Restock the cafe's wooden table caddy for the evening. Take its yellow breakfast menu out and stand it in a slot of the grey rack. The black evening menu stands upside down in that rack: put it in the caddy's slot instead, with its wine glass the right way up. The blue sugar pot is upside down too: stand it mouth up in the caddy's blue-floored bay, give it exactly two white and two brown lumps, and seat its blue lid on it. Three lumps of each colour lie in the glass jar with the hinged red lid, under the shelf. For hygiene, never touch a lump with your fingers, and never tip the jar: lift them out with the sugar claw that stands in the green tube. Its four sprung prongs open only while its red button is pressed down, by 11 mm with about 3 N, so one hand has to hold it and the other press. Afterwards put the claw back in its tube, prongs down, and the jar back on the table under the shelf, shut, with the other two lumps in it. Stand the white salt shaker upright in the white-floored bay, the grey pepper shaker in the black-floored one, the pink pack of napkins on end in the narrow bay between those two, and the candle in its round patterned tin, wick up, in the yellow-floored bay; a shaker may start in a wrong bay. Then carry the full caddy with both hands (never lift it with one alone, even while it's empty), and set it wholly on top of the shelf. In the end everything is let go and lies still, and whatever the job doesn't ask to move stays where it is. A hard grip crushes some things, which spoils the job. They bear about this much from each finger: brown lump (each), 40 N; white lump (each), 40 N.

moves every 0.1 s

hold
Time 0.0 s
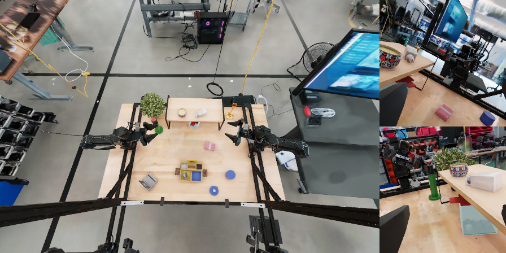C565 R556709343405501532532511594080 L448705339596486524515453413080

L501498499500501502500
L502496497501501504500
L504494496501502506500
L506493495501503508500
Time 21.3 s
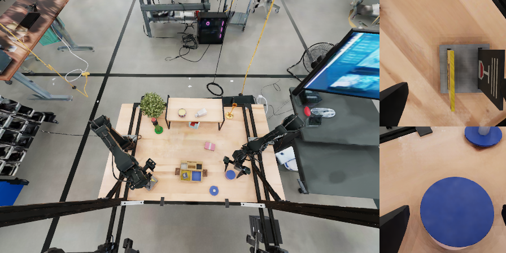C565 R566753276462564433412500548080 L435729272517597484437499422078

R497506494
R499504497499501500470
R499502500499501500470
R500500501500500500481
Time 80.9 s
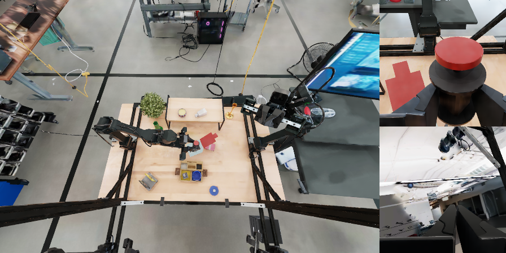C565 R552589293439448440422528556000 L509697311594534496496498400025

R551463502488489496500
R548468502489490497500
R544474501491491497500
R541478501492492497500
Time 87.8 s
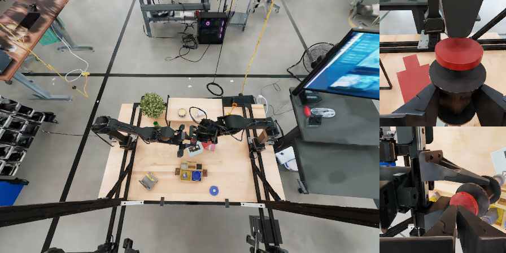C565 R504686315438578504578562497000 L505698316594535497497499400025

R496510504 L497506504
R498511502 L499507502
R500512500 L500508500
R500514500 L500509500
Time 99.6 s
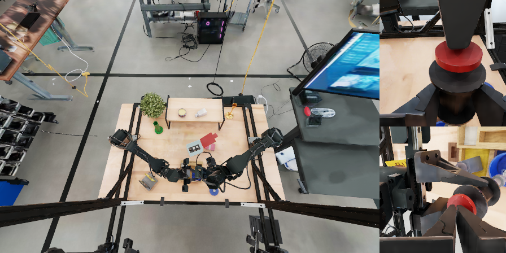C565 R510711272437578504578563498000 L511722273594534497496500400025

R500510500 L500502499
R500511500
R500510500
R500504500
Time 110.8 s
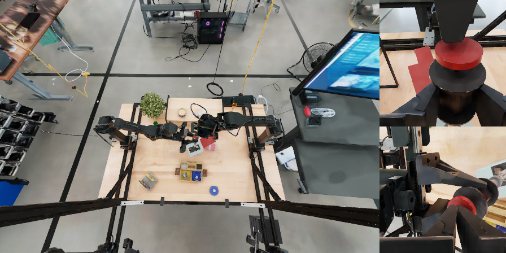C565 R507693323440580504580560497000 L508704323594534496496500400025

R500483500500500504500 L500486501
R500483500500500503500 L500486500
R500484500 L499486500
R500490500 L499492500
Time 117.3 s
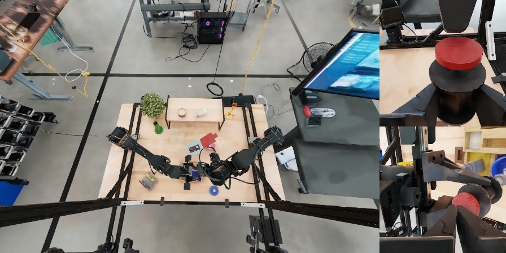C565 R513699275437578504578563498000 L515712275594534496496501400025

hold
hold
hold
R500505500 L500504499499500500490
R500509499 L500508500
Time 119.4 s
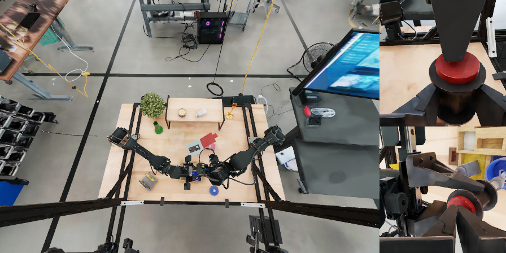C565 R513706275437577504577563497000 L514715276594534496496500400025

R499493509 L498490509
R499495512 L498493513
R498496513 L498494513
R498495513 L498494513
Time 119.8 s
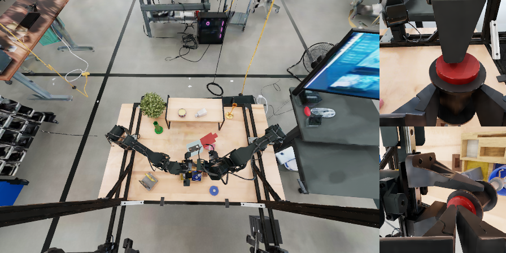C565 R512704280437577504577563497000 L514712280594535496496499400025

R499496513 L498494513
R499495512 L498494513
R499496513 L498494513
R498496513 L498494513
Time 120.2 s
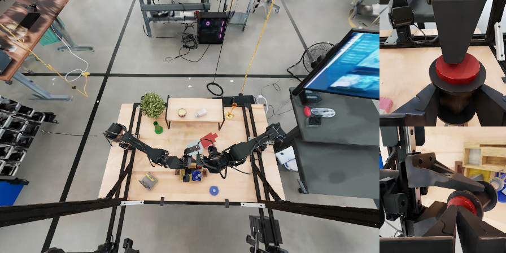C565 R512702285437578504577563497000 L513710285594535496496499400025

R498495513 L497494513
R499496512 L497495513
R499495512 L497494513
R499495512 L498495513
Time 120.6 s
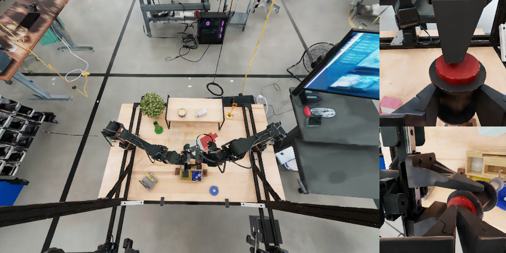C565 R511699290437578504577563497000 L512708291594535496496499400025

R498496513 L498495513
R498496512 L498494513
R498496513 L498493513
R498495513 L497494513
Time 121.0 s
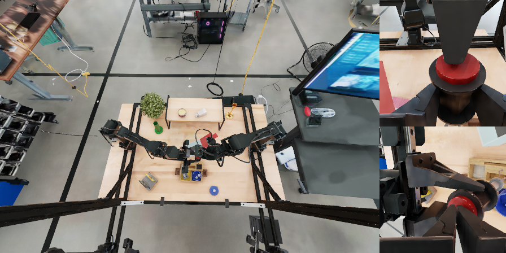C565 R510697295437578504578563497000 L511706296594535496496499400025

R499495513 L497494513
R499495512 L498494512501500500490
R499496511 L498495512
R499498508 L498495507
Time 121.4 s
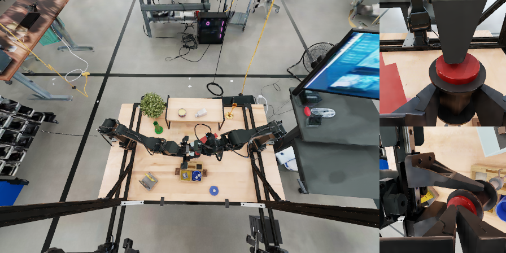C565 R509695300437578504578563497000 L511704301594535497497500400025

R499498506 L499496506
R499498508 L499496508
R499497508 L498495508
R499498507 L498496507
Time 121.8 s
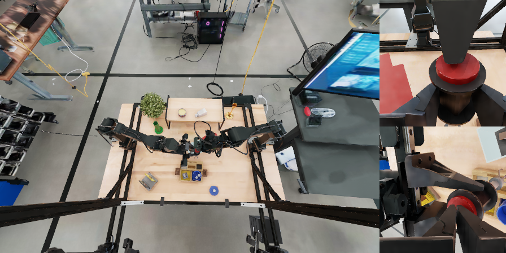C565 R509694303437578504578563496000 L510702304594535497497499400025

R499498507 L499496507
R499498506 L499497507
R500499506 L499497506
R500500503 L499497503
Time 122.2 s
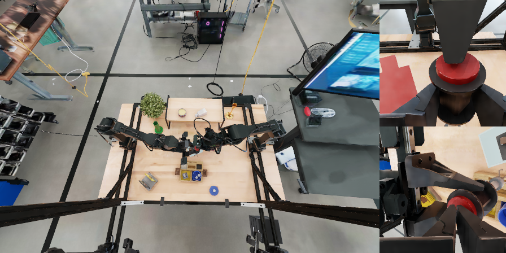C565 R508693306437578504578563496000 L510701306594535497497499400025

R500501503 L499498502
R500500503 L499498504
R500499504 L499497504
R500499504 L499497504
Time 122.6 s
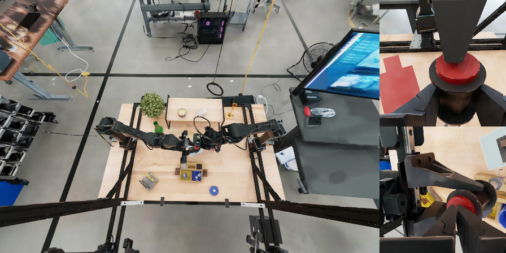C565 R508692307437578504578563496000 L509701308594535497497499400025

R499499504 L499498504
R499500504 L500498504
R500499504 L499498504
R500500504 L499498505
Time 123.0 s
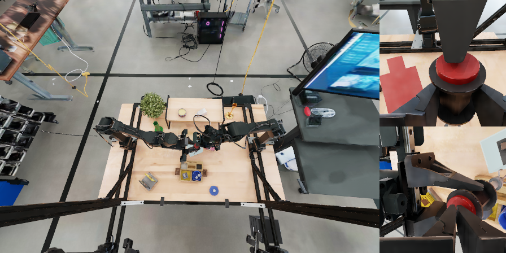C565 R508692309437578504578563496000 L509700309594535497497499400025

R499500505 L499498505
R499500504 L499498504
R499500504 L499497504
L500498503
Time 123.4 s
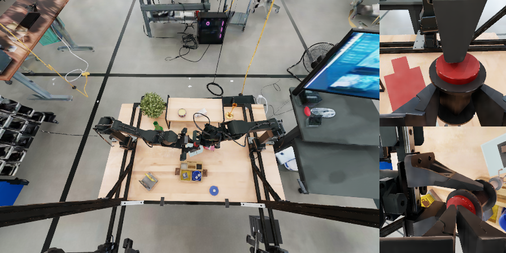C565 R508691310437578504578563496000 L509699311594535497497499400025

hold
hold
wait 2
R503501504501498500500 L503499504500499500490
R507500509 L506499508500498500490
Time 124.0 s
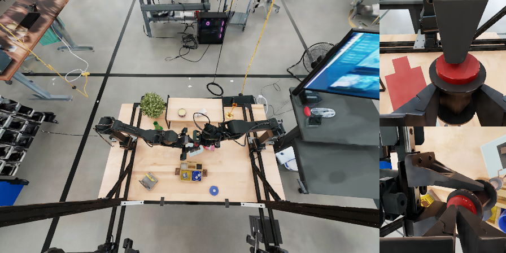C565 R508691311437578504578563497000 L509700312594535497497499400025

R508501512501497500500 L508498512500497499490
R508501512 L508498511501497499490
R509502512500497499500 L508499511500497500490
R508500511500497500500 L508498511
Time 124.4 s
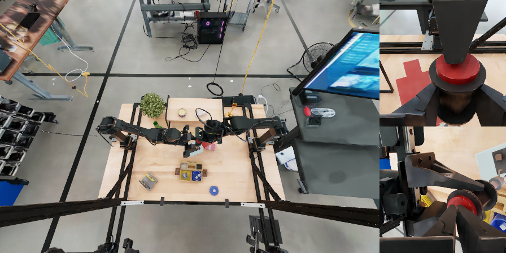C565 R511691316437578501578563501000 L513700317594535501502500400025

R508501511500497500500 L507499511500498500490
R509502511501497499500 L508499512500497499490
R506507508 L506504509
R504512505 L504509505
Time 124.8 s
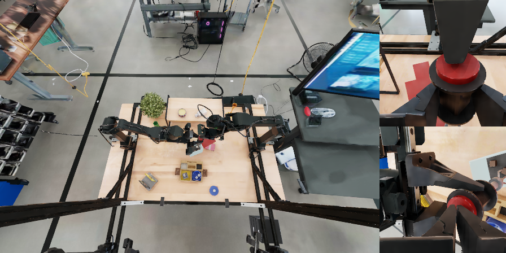C565 R514693320437578500578563504000 L515701321594535504504499400025

R502514502500499499500 L501514502
R500515501500499497500 L501513501
R500515501500500496500 L501513500
R500516500500500496500 L500514499
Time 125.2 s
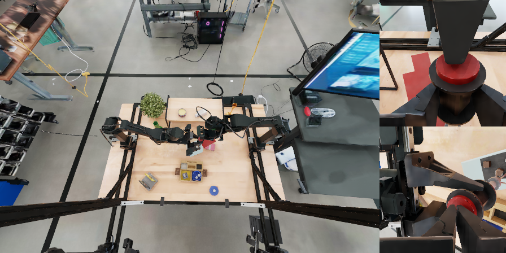C565 R514698320440580499580560504000 L516706321594535504504499400025

R500515500500500496500 L500514500
R500515500500500496500 L500514501
R500515500500500496500 L500513500
R500515500500500496500 L500514500
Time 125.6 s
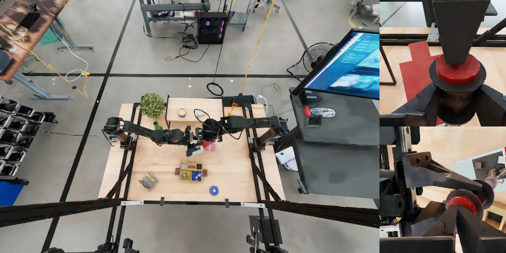C565 R514704320444583499583556504000 L516712321594535504504499400025

R500515500500500496500 L501514500
R501515500500500496500 L501513500
R502515499501500496500 L502513499
R502515499501500496500 L503514498
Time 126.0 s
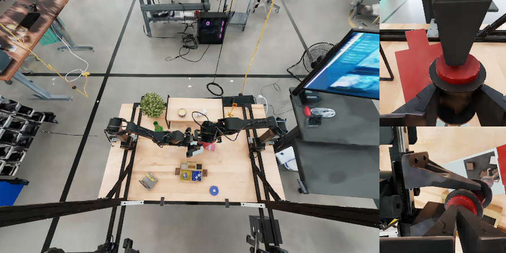C565 R515709320449586499586551505000 L516718321594535504504499400025

R502514499500500496500 L503513499
R502513500500501497500 L502511499
R501511500 L501510500
R500511500 L500510500
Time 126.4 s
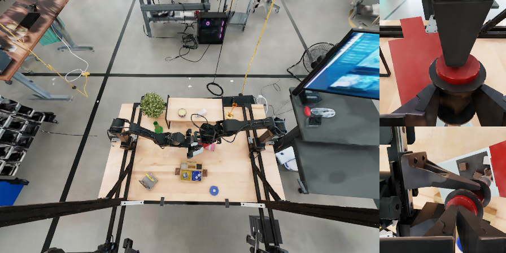C565 R515714320451587500587549505000 L517722320594535504504499400025

R500511500 L500510500
R500510500 L500509501
R501501500 L500505500
R501492500
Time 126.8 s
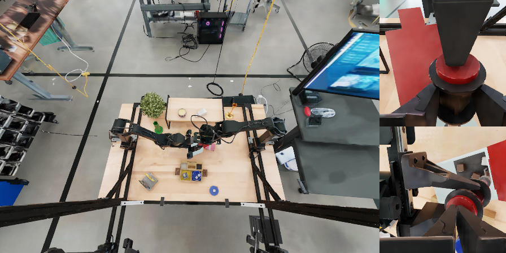C565 R515716320452588500587548505000 L517725320594535504504499400025

R501487501
R501486500
R500491500
R500496500
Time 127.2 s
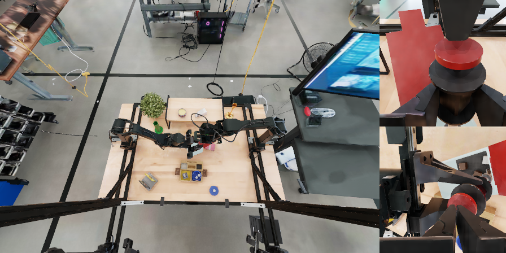C565 R515712320452588500588548505000 L517724321594534504504499400025

R499493501 L499496500
R498488501 L498490500
R498484501 L498486500
R499485501500500502500 L497486501
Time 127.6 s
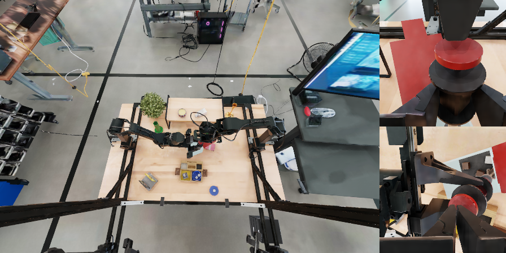C565 R515708320452588500587548505000 L516720321594534504504499400025

R499484501500500503500 L498486501
R499485501500500504500 L498486501
R500483501500500505500 L499485500
R501484500500500504500 L499486500
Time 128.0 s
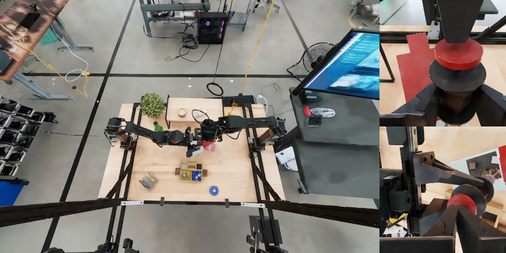C565 R514704320448586500586552505000 L516715321594534504504499400025

R500483500500500505500 L499485500
R500483500499500505500 L499486500
R501484500499500504500 L500486499
R501483500500500504500 L500485500
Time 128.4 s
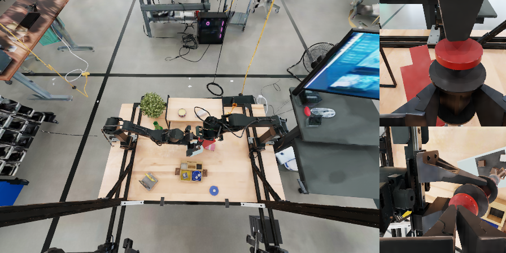C565 R514697320443582499582557504000 L516709321594534504504499400025

R501484500500500504500 L499485500
R501483499500500505500 L499486500
R501483500500500504500 L499486500
R501483500500500504500 L500486500
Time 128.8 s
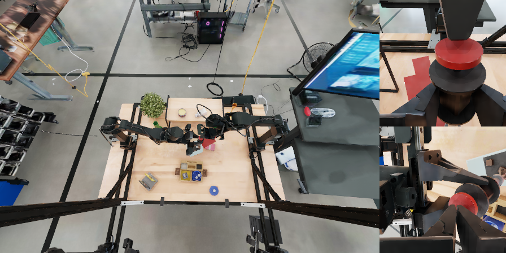C565 R514691320439579499579561504000 L516703321594534504504499400025

R501484501 L499486499
R501484500 L499485499
R500489500 L500491500
R500496500 L500497500
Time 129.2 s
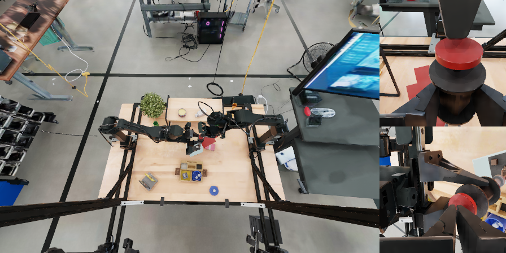C565 R514686320438578499578562504000 L516698321594534504504499400025

hold
hold
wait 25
R499500495 L499500495
R498501490 L499500489
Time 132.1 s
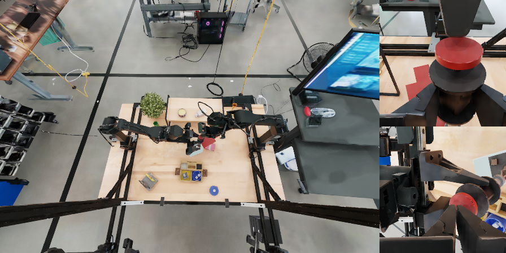C565 R514686319438578499578562505000 L515699320594534504504500400025

R498500486 L498501486
R497501486 L498500487
R497500486500501500500 L498501486
R497501487 L498500486500501500490
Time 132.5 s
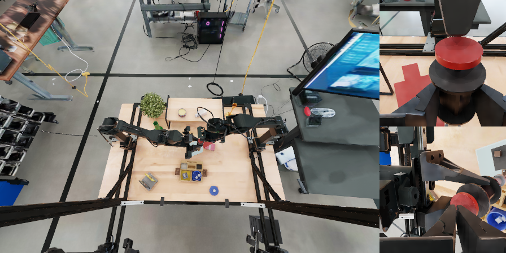C565 R513686313437578500578562504000 L515699314594534504504500400025

R498501486500501500500 L498500485
R498501487 L498500486
R498502487499501500500 L497500486
R497503486 L498502486
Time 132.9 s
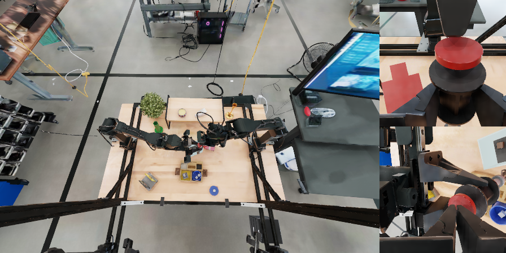C565 R513687308437578500578563503000 L514699308594534503503500400025

R497504486500501500500 L498504487500501500490
R497505486 L498506486
R497505487 L498506487
R497506488500501500500 L498505487
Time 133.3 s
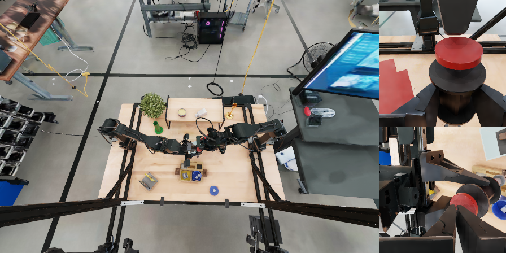C565 R512688302437578500578563503000 L513701303594534502502500400025

R498506487 L498506487499501500490
R498506486 L498505487
R498505487500501500500 L498506487
R497505487 L498505487
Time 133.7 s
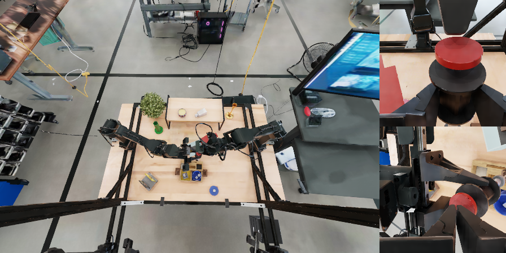C565 R511690298437578501578563502000 L512703299594534501501500400025

R497505487 L498506487500501501490
R497505487500501500500 L498505487
R497505487 L498505487
R498506487 L498505487
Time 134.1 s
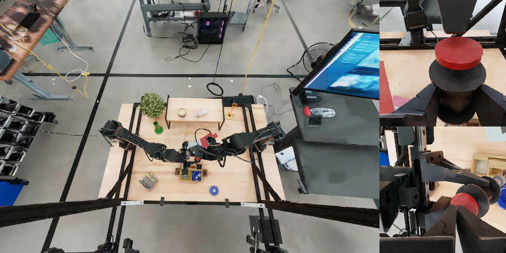C565 R510692292437578502578563501000 L511705293594535500500500400025

R497506487 L498504486
R497506487499501499500 L498505486
R497505487 L498506487500501500490
R498505487 L499504488
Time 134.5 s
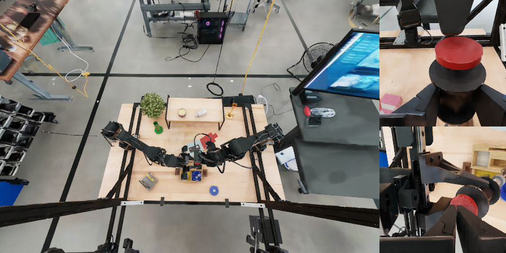C565 R509694287438578502578563499000 L510707287594535499499500400025

R499504493 L499503492
R498504493 L499502493
R498503492 L499502491
R498504491 L499503491
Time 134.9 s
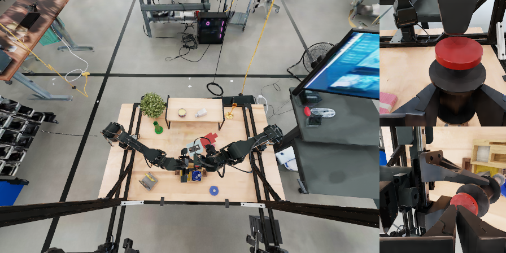C565 R508696284438578502578562500000 L510708285594535499499501400025

R498504492500501500500 L499502492499501500490
R498503494 L499503493
R499503494 L499502493
R499503494 L499503493
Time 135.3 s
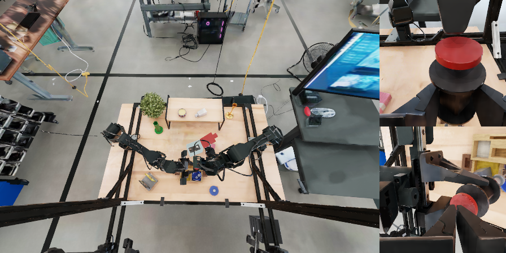C565 R508697281437578502578563499000 L509710281594535498498500400025

R499502496 L500500496
R499502496 L500500497
R499501496 L499501496
R499502495 L499502495
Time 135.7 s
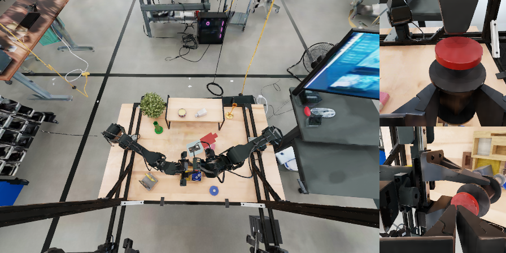C565 R508697279437578502578563499000 L509710280594535498498500400025

R499503496 L500502496
R499503495 L500501496
R499503496501501500500 L500501496
R499502496 L499501495
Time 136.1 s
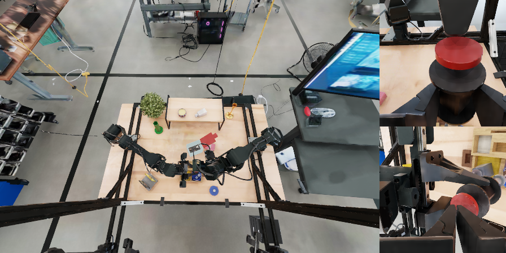C565 R507698277437578503578563499000 L509711278594535498498500400025

R499502496 L499502496
R499502496 L500502495500501500490
R500503496 L500501495
R499503495 L500501496
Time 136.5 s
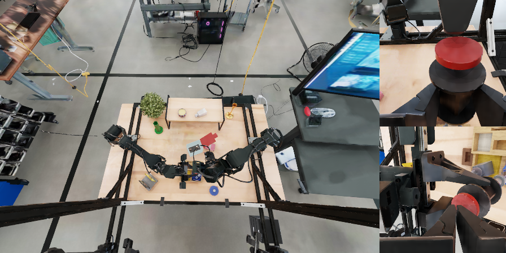C565 R507699276437578503578563499000 L508711276594535497497500400025

R499502497 L500501498
hold
hold
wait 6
R501504501499501500500 L500504500
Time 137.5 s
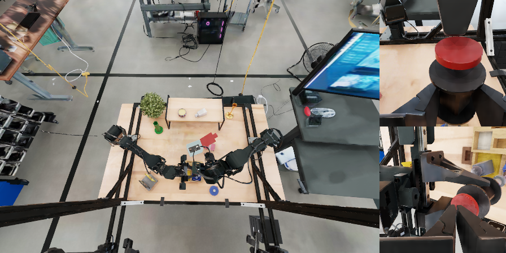C565 R507699275437578503578563499000 L508712276594535497497500400025

R501509500 L501509500500501500490
R501512501499502500500 L501512500
R500510500 L500512501
R500512500 L500510501
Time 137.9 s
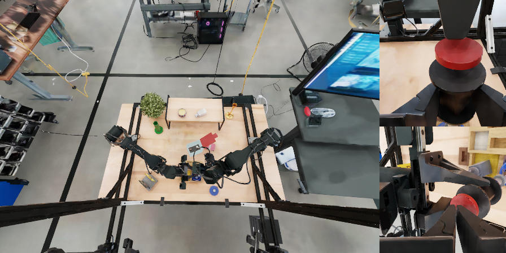C565 R507703275437578504578563496000 L508716276594535497497499400025

R500514500 L500510500
R500510500 L500507499
R500509500 L500507500
R500512500 L500508500
